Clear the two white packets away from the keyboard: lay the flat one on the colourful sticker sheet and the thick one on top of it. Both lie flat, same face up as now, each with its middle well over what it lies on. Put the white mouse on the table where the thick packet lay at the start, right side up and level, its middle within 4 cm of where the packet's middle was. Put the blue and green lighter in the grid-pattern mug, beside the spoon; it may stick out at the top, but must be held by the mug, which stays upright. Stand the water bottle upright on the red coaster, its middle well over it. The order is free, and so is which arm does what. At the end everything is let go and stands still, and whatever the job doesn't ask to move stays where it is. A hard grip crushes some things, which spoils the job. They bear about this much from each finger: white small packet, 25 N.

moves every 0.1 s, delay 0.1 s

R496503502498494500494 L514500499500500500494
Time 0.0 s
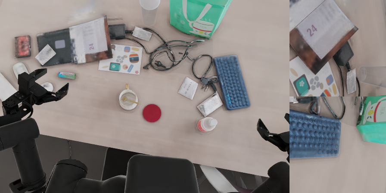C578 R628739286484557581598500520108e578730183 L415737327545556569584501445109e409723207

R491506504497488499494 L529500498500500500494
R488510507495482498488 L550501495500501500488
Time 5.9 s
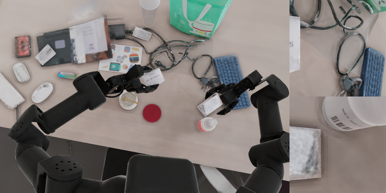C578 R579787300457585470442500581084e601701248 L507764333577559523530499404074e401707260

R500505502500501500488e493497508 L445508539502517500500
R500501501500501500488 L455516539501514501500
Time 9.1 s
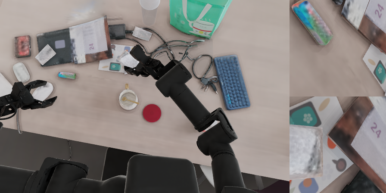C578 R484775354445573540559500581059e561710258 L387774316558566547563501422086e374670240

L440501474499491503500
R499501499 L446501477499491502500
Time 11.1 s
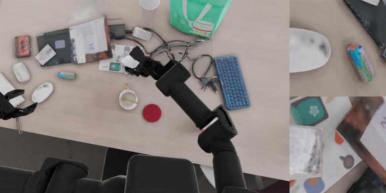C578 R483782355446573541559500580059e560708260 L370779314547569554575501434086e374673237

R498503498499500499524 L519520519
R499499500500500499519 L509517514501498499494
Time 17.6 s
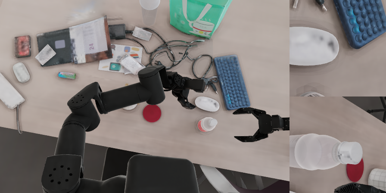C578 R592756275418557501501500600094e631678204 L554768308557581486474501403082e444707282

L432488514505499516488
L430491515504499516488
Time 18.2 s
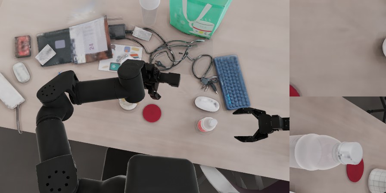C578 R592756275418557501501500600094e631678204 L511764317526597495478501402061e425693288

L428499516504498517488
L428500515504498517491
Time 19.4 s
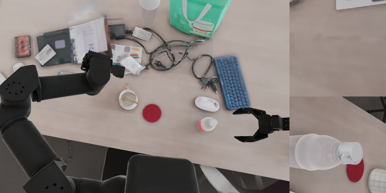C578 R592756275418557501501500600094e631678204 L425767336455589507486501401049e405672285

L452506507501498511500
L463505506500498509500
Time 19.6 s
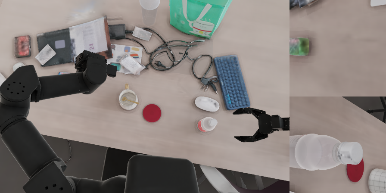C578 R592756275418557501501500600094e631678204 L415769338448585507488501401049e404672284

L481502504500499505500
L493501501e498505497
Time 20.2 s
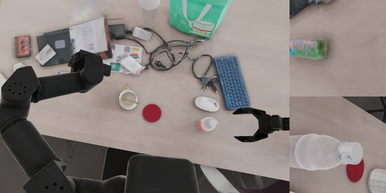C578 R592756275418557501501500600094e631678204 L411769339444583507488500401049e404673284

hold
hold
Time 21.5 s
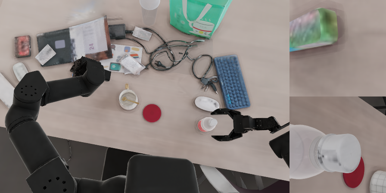C578 R571770277418558502502500600091e629685205 L409785339445583508486500401038e407683283

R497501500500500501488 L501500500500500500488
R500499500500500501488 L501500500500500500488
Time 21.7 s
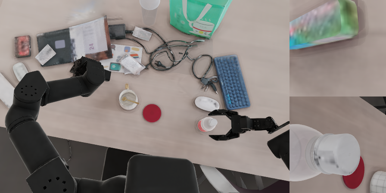C578 R570770276418557502502500600083e628686205 L409785339445583508486500401031e407683283

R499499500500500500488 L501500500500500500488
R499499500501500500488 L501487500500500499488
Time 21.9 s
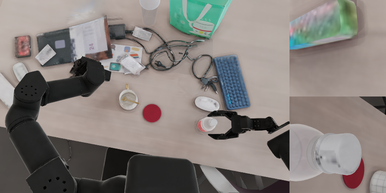C578 R570770277418557502502500600076e628686205 L409785339445583508486500401023e407682283

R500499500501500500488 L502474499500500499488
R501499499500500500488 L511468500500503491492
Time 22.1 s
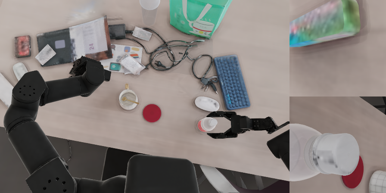C578 R570770276418557502502499600068e629686205 L409781339445583508486500401016e405680282

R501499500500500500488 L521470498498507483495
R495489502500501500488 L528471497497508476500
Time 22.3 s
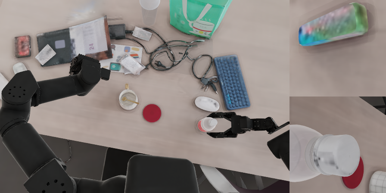C578 R570770276418557502502500600061e629685205 L413776337455589508482499402012e399675279

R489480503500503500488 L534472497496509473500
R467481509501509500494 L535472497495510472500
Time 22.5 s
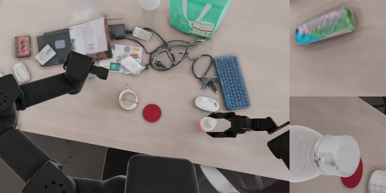C578 R568767277418557504505500600061e630682204 L420771336474596506475499403012e392671273

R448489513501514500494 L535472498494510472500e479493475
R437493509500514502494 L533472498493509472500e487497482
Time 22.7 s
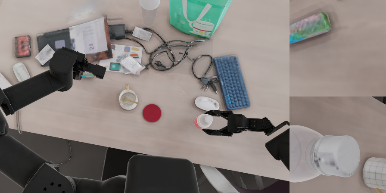C578 R559765281420558514517499599061e630680203 L428766334495600502467500406012e387669268

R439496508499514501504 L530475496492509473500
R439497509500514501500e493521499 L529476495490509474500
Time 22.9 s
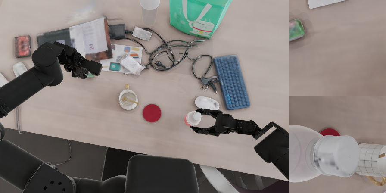C578 R548765284422558523528499596061e630681202 L436760333515599495461501408012e386669266

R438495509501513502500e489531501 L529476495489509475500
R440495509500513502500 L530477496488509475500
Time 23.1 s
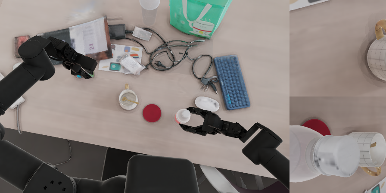C578 R536765287425558532538499592061e628686203 L442755331533593484454501411012e387670268

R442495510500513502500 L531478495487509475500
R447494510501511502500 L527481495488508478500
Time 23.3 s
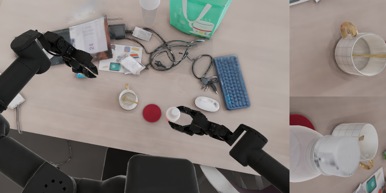C578 R526765289429558539548499588061e625694204 L449750329548583472448501414012e391672271

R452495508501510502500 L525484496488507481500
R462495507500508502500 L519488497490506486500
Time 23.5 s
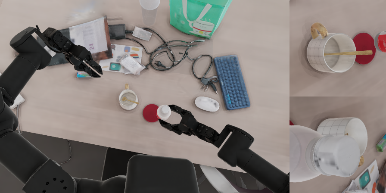C578 R517765291432558545555499584061e621701206 L455745328557572462444501417012e395676276

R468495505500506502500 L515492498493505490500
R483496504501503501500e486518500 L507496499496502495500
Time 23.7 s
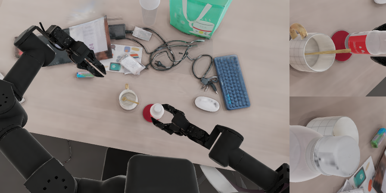C578 R511765293434558548559499581061e617706208 L458743327561566456441501420012e399678279

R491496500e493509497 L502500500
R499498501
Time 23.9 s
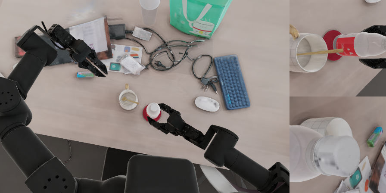C578 R509764292434557548559500581061e615709208 L458743327562565455440501420012e401679279

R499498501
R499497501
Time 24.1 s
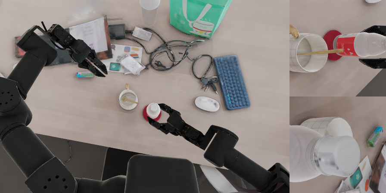C578 R509764292434557548559500581061e615709207 L458743327562565455440501420012e401679279

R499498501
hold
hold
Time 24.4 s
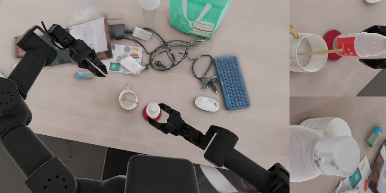C578 R509764292434557549559500581061e615709207 L458743327562565455440501420012e401679279

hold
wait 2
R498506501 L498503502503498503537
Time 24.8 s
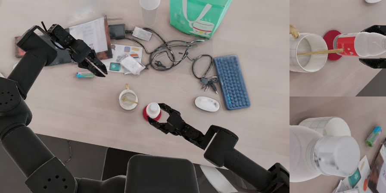C578 R509764293434557549559499581061e615709207 L458743327562565455440501420012e400679279

R495513502500501500500 L495506503505496507537
R495513499 L493507504507494510528
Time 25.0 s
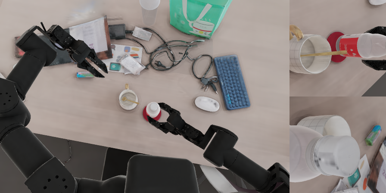C578 R508766294434557550559499580061e614710207 L457745328560569460443501418037e398677278

R496509498 L493508504509493512511
R498504499499500500536 L491509504509493515500
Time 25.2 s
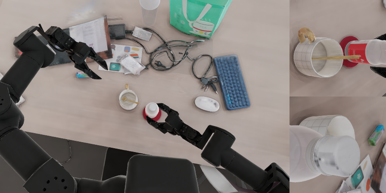C578 R508768294434557550560499580061e613711208 L455748330556577468449501414047e394674275

R499502499499500500536 L492509504509492516500
R500501499500500500528 L492509505509492517500
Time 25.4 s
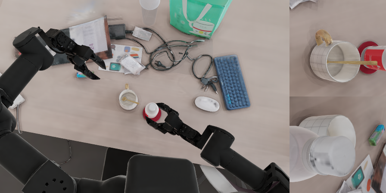C578 R507768293434557549560500580085e612711208 L453750331548585476455501411047e390671272

R500501499500500500511 L491510504508492517500
R507495493 L493510505508492517500
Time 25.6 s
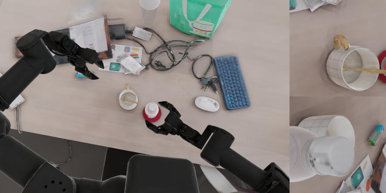C578 R507767294434556550560499580096e613711207 L450753333537591485461501408048e388669270

R515490488 L492511505507492518500
R527480482 L492510504506492518500
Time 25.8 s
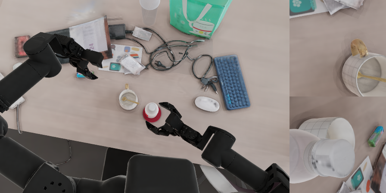C578 R509765291434556549560500580096e616708205 L447755334525596492467500405048e388668270

R534473476 L493511504506492518500
R541477482500498498500 L494511505505492518500
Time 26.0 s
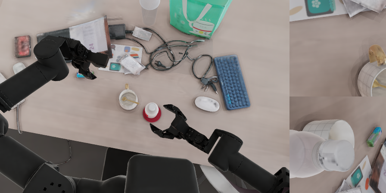C578 R516760287433556549560500580096e621700202 L444758336513599497474501403048e390668271

R544484490499497498500 L493512505504492519500e517509518
R554495507499494498500e519455491 L492512504504492519500e522511521
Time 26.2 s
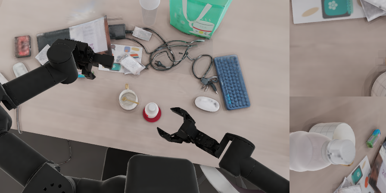C578 R524756284432557547558501582096e627690199 L442760338498600502481501402048e393669275

R561503519500491498500e512467496 L494514502503492518500
R568509528500492496500 L493514503501492519500
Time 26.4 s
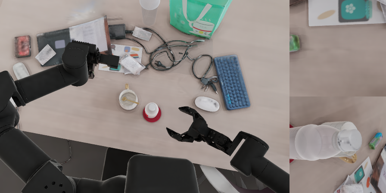C578 R535755287429557541551501586096e629683198 L440762338485599503487501401048e399671280

R568509528500491496500 L491513505501491520500
R567507531500491497500 L490511506501492519500
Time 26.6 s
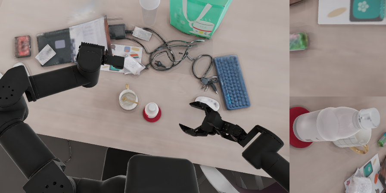C578 R547757291427559535544501590096e630680199 L438765339471596502494501400048e406673285

R567507532500492497500 L490510506500493517500
R560505530501493498500 L490508507500493515500
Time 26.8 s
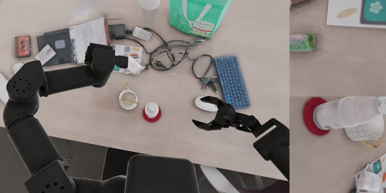C578 R561759296426560529537501593096e630682201 L436767339460591500500500400048e414674289

R555504528501493499500 L491507506500494514500
R542503522501495499500e490525514 L493506505500495511500
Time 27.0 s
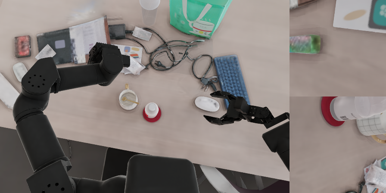C578 R572760300424561524531501595096e628687204 L435769340451587498505500400048e421675292

R532501519501497499500e490520513 L494505504500496509500
R515499511 L496503502500498505500
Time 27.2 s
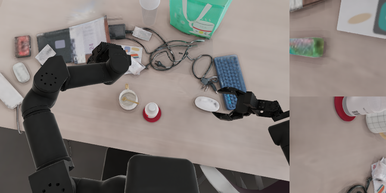C578 R578761303424561522528500596096e626691207 L433770341446584496508501400048e426676294

R506499506 L498502500
hold
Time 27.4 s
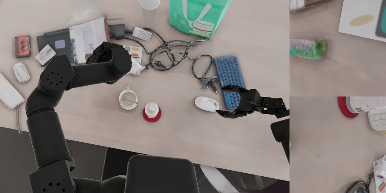C578 R579761305424561522528500596096e626692208 L433770341445583496508501400048e427677294

hold
hold
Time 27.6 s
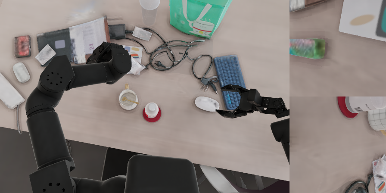C578 R579761305424561522528500596096e626692208 L433770341445583496508501400048e427677294

hold
L499513500500503501500
L499526500499505501500
L498534497498504501500
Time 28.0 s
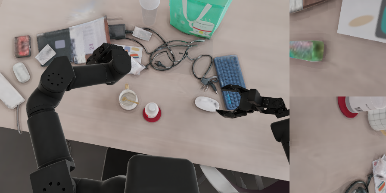C578 R580761305424561522528500596096e626692208 L432775342444583498505501400048e428680294

L497532498
L497524498500501500494
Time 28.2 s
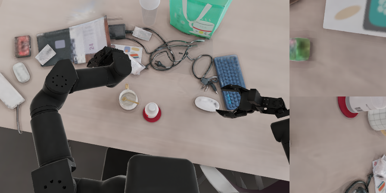C578 R580761305424561522528500596096e626692208 L431781342443582498503500400048e429684293

L498517499500500499494
L500508500500500499488
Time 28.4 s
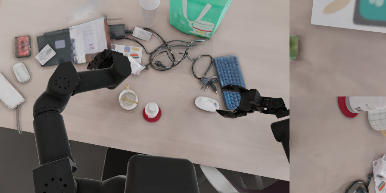C578 R580761305424561522528500596096e626692208 L431785341443582499503500400044e430687292

L501502500500500500488
L502500500500500500488
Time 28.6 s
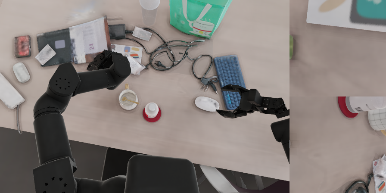C578 R580761305424561522528500596096e626692208 L431785341443582499503500400037e430687292

L502500500500500500488
L501500500500500500488
